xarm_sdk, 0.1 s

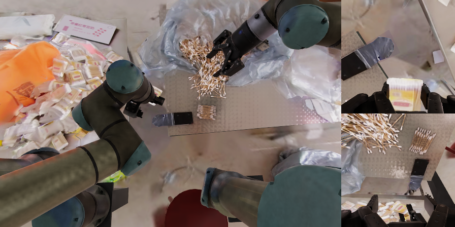R 447 -167 238, -8 52 -85, -99 -15 0, 76. L 386 60 121, 27 -11 -96, 45 89 2, 51. Camera 79 5 762, 35 -3 -94, -4 -100 2
right.set_servo_cartesian([447.1, -166.6, 237.7, 179.7, 32.0, -81.4])
right.set_gripper_position(739)
left.set_servo_cartesian([385.6, 60.1, 120.7, 178.6, 17.2, 152.9])
left.set_gripper_position(497)

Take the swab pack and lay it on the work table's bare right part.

right.set_servo_cartesian([456.2, -134.7, 204.3, 179.8, 32.0, -68.6])
right.set_gripper_position(742)
left.set_servo_cartesian([399.0, 23.8, 122.6, 179.3, 16.3, 130.8])
left.set_gripper_position(114)
